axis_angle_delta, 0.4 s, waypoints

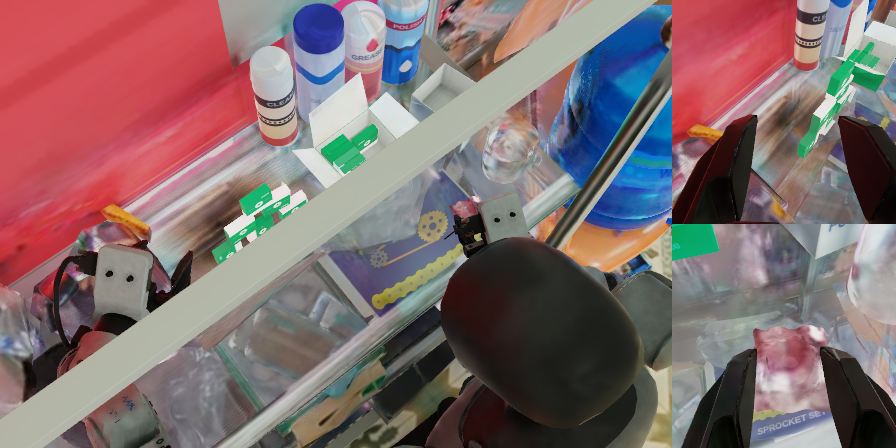R 233 -174 11, 84 -26 -48, -30 -95 -1, 34. L 363 187 176, 56 -73 -39, -79 -61 0, 46. Camera 15 222 959, 31 -24 -92, -61 -79 0

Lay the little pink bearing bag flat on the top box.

right position: 0.1 1.3 0.9; rotation: -0.15 -0.08 0.99 1.9; gripper: 3.1
left position: 0.0 0.3 0.1; rotation: -0.69 0.00 0.73 0.8; gripper: 4.6
